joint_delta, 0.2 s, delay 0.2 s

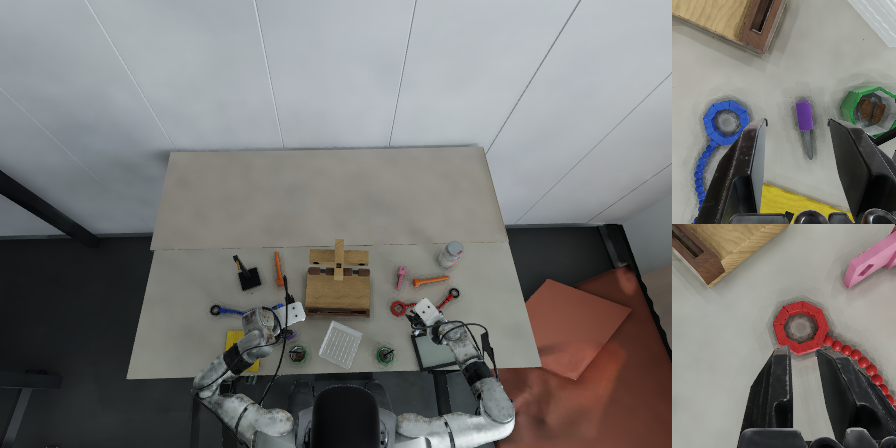R joints -44 -86 57 -2 68 12 26, 302 -198 56, 50 51 -70, 71 -70 -1, 14. L joints -51 68 -29 -28 -12 76 -72, 256 152 95, 15 -30 -94, -93 -38 -3, 33. Camera 78 22 1104, 44 1 -90, 3 -100 1

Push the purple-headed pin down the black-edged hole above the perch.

R500500500500500500500501 L452485424569502537469501
